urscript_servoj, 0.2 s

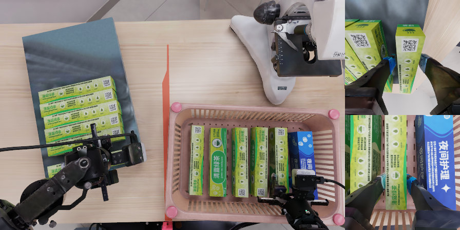R joints -24 22 17 80 22 15 -28, 202 -311 38, 56 -4 -83, -7 -100 0, 28. L joints -50 -37 77 85 -49 -29 77, 266 145 106, -1 8 -100, -98 -19 0, 40. Camera 292 -18 714, 13 -1 -99, -3 -100 0
servoj([-0.4167, 0.3873, 0.3027, 1.3981, 0.3805, 0.2610, -0.4820]) # right
rq_move(179) # right
servoj([-0.8669, -0.6543, 1.3364, 1.4897, -0.8504, -0.5072, 1.3422]) # left
rq_move(145) # left

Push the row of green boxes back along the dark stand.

servoj([-0.4165, 0.3873, 0.3027, 1.3970, 0.3806, 0.2621, -0.4801]) # right
rq_move(255) # right
servoj([-0.8654, -0.6560, 1.3333, 1.4951, -0.8543, -0.5062, 1.3393]) # left
rq_move(142) # left
